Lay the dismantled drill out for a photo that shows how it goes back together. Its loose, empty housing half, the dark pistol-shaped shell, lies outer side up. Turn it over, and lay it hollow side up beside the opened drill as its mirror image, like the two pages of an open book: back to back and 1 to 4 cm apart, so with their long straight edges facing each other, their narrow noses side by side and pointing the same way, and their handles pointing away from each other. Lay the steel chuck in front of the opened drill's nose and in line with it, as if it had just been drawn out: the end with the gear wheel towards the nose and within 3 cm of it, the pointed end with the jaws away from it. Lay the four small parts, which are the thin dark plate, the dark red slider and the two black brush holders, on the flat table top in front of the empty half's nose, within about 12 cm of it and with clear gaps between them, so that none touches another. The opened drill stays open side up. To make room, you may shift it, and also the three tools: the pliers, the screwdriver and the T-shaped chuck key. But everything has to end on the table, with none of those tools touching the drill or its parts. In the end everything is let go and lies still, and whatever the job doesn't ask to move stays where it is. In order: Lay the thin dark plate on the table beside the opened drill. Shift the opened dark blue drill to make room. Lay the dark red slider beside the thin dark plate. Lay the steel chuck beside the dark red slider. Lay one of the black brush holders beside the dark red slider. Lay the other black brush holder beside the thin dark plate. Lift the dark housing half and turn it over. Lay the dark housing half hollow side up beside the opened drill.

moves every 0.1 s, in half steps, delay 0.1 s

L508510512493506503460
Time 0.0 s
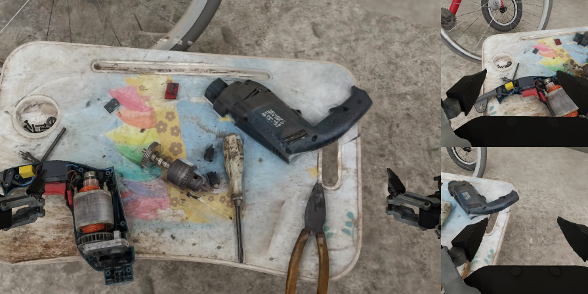C569 R567702328487559579599501515092e638659201 L429702329517560578597502477093e402656180

L516518523486510508460
L525524541482516511460e422458604
L532532548477520512465e400420638
L521534542477518514477
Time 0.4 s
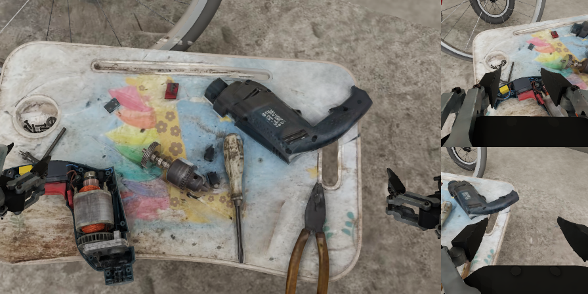C569 R567702328487559579599501515092e638659201 L434706335521569570595504468050e392650195

L516532535479514513487
L515524529484510509495e464432601
L508518526488508508500e475440583
L507516519491508506500
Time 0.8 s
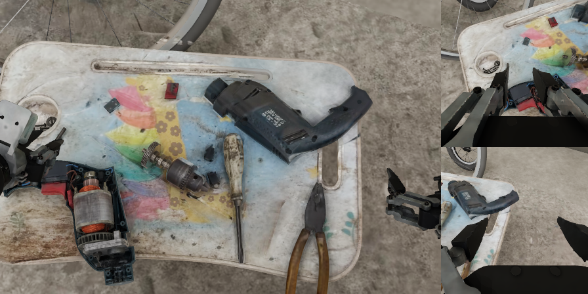C569 R567702328487559579599501515092e638659201 L438711342522579558591506458032e380636219

L505514517491508506500
L507512516491506504500e494466554
L503508517493506505500
L503510517493506507500
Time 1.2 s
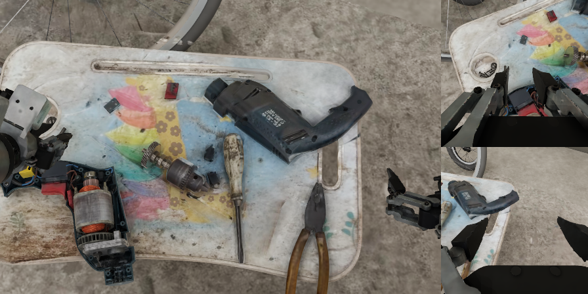C569 R567702328487559579599501515092e638659201 L440714345522583552588506453032e379629231

L507512516491506504500
L509512520491506506500
L511514520491508506500
L512516526488510508500
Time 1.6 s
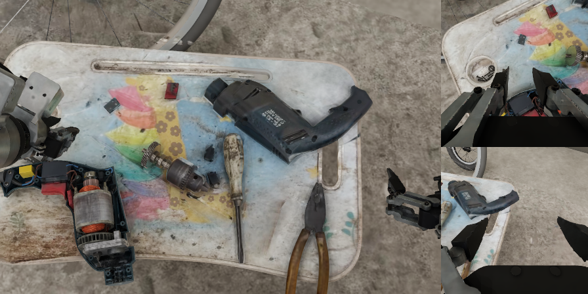C569 R567702328487559579599501515092e638659201 L443717348521587545586506449032e379622243

L513522529484510507500
L517524542482516511500
L517530544479516515500
L503516537488510512500
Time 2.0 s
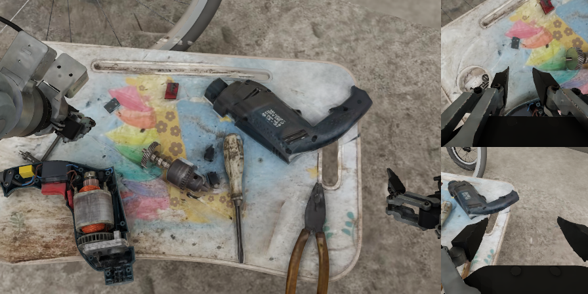C569 R567702328487559579599501515092e638659201 L447721353521592534581503441032e384614259

L501514529488508508500
L504520523486508508500e552462570
L511514528490508508500
L502512525493506507500
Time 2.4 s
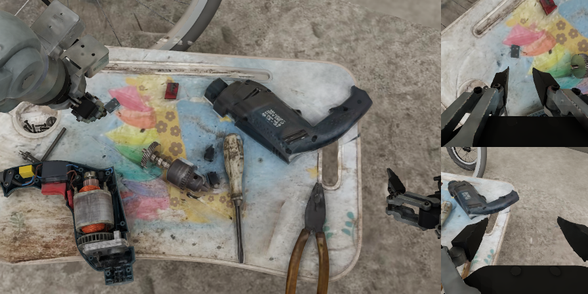C569 R567702328487559579599501515092e638659201 L451725359517596522575502434032e396605278

L501510516491504504500
L502510513493504505500e544472540
L502506513495504505500e544468536
L501506514495504505500
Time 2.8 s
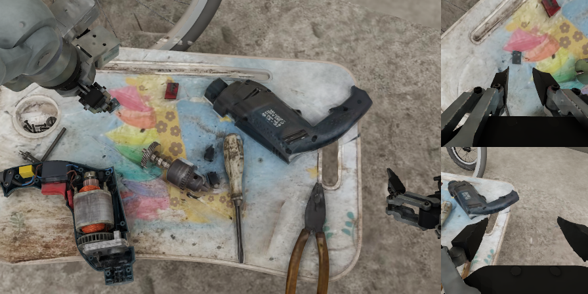C569 R567702328487559579599501515092e638659201 L453727362514598516572501431032e404601286

L501506514495504503500
L502506511495504503500
L497506504e529480519
L498504502e522480514
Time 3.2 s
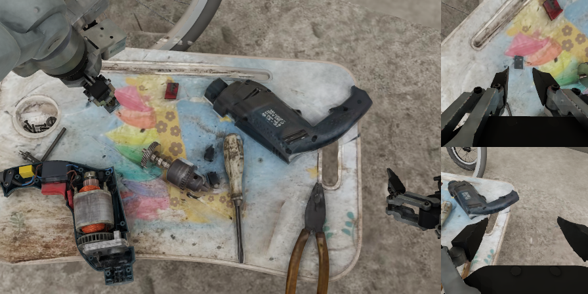C569 R567702328487559579599501515092e638659201 L453728364513598513570500429032e409600290

L496498501
hold
hold
hold
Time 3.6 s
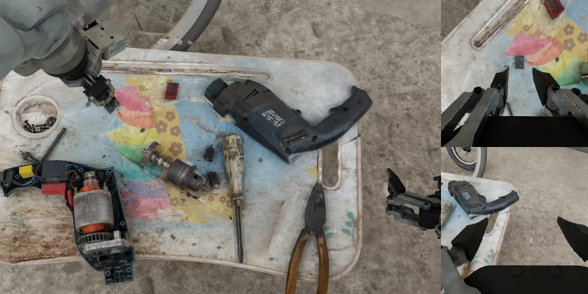C569 R567702328487559579599501515092e638659201 L453729365512599512570500429032e412597292

hold
L500506500
L500512502
L500514502
L500514500500498500500e529482517
L502514500e537478521
L493510503
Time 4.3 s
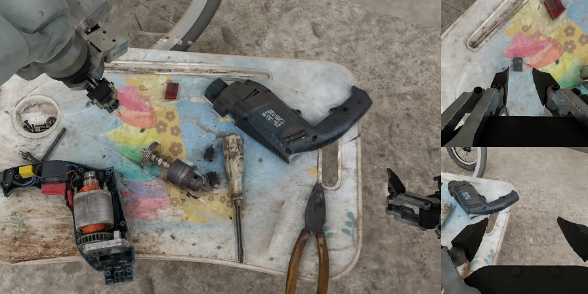C569 R567702328487559579599501515092e638659201 L454731365513598512571499429032e415597294

L493512505
L497514506e526494515
L500514502500498500500e532488516
L498510502
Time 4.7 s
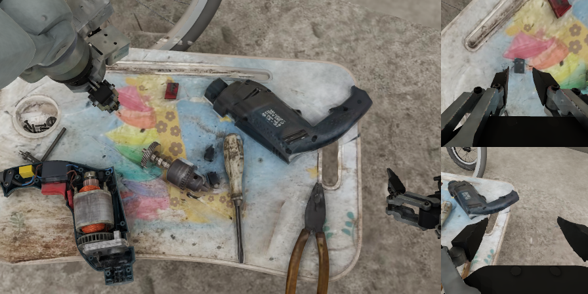C569 R567702328487559579599501515092e638659201 L454734365513598512571500429032e419595297

L497512506
L499512504
L500510502e525494511
L500506502e528488513
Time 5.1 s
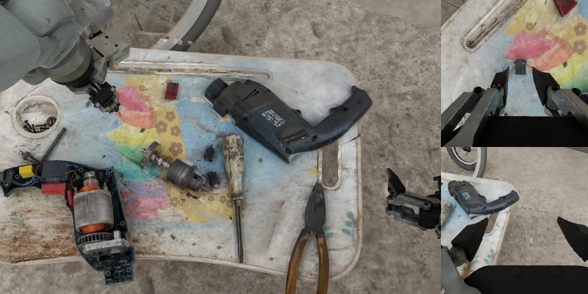C569 R567702328487559579599501515092e638659201 L454736365512598512571500430032e422595298

L498504502
L496504501
L500506502
L500508500e519498507
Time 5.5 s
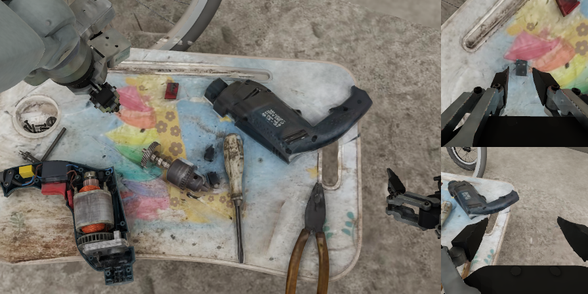C569 R567702328487559579599501515092e638659201 L454737366512598512571500430032e426594300

L500508500e523494510
L498506500
L500500500
hold
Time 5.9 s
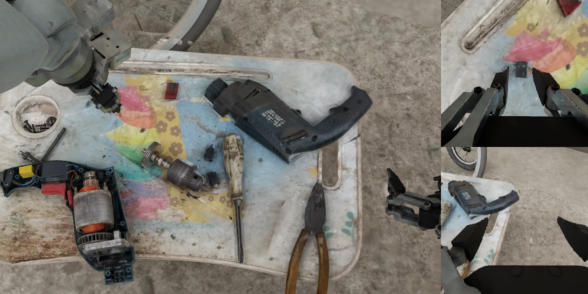C569 R567702328487559579599501515092e638659201 L454737366512598512571500430032e428593301

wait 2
L500500500500500500495
L500500500500500500495
L500500500500500500492
L500500500500500500492
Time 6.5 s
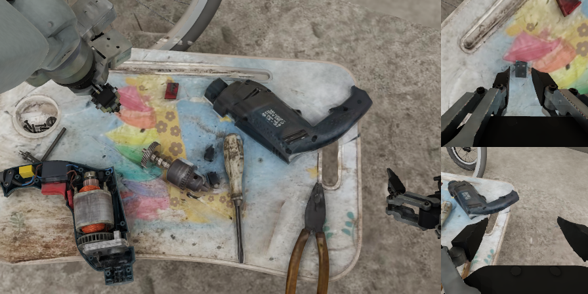C569 R567702328487559579599501515092e638659201 L454737366512598512571500430028e428593301

L500500500500500500492
L500500500500500500492
L500500500500500500492
L500500500500500500492
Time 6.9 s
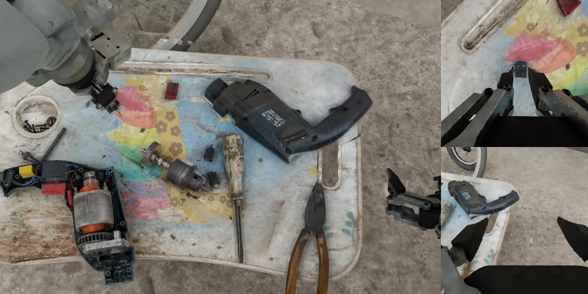C569 R567702328487559579599501515092e638659201 L454737366512598512571500430019e428593301

L500500500500500500493
L500500500500500500493
L500500500500500500495
L500500500500500500495
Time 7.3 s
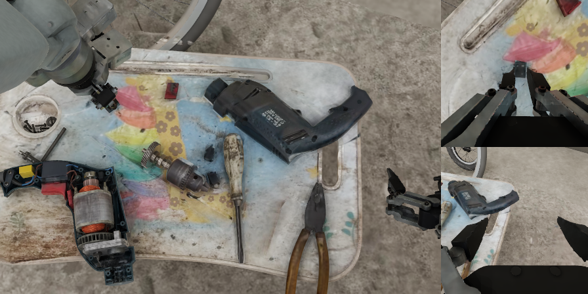C569 R567702328487559579599501515092e638659201 L454737366512598512571500430016e428593301

L500500500500500500506
hold
hold
hold
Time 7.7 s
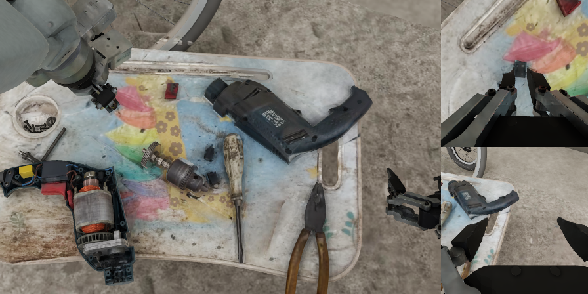C569 R567702328487559579599501515092e638659201 L454737366512598512571500430016e428592300

L500472500
L500444500
L512420480502492498500
L521416451500484500500
L535448429498484498500
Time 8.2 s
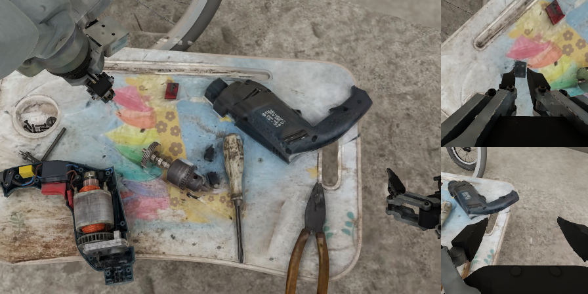C569 R567702328487559579599501515092e638659201 L454725364511598514575501433016e426584297

L541478428498484498500
L535496421496482499500e509462485
L525494452498490500500e523466496
L521498453500490500500
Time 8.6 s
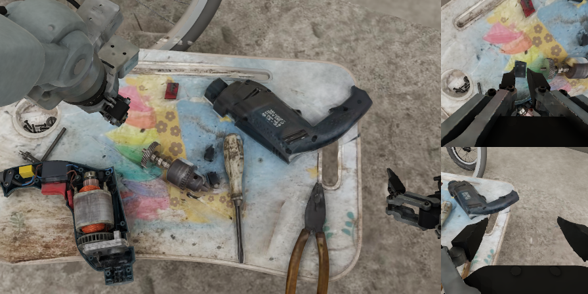C569 R567702328487559579599501515092e638659201 L461720351510598514582500443016e423575292

L522500443500482500500
L534502425498482500500
L527500452500490500500
L525500452498488498500
